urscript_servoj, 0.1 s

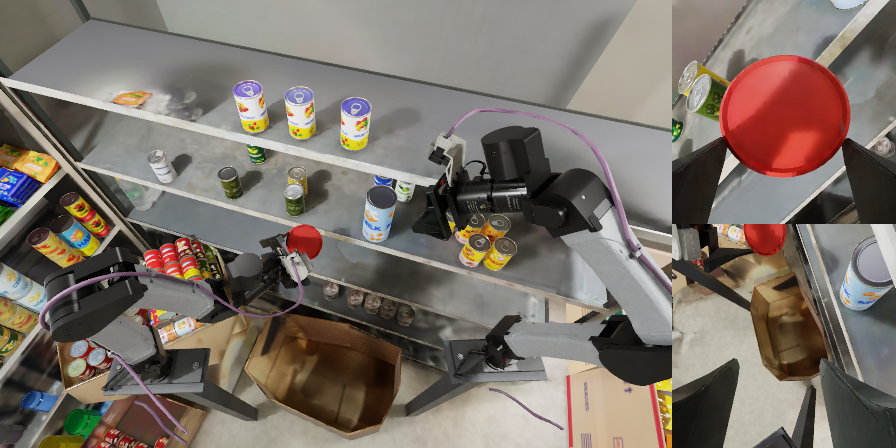R joints 39 66 89 -62 -17 -2, 187 -189 653, 40 69 -60, 79 -60 -16, 60. L joints -61 92 26 53 -18 35, 255 80 420, 71 -67 -21, -63 -47 -62, 86. Camera -187 -7 1199, 55 -2 -83, -3 -100 0
servoj([0.6749, 1.1496, 1.5565, -1.0767, -0.2931, -0.0287]) # right
rq_move(78) # right
servoj([-1.0714, 1.6116, 0.4614, 0.9193, -0.3117, 0.6183]) # left
rq_move(3) # left

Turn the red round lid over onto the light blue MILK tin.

servoj([0.7339, 1.1873, 1.4728, -0.9762, -0.3495, -0.0449]) # right
rq_move(93) # right
servoj([-1.0558, 1.5708, 0.4010, 1.0383, -0.0562, 0.8839]) # left
rq_move(20) # left
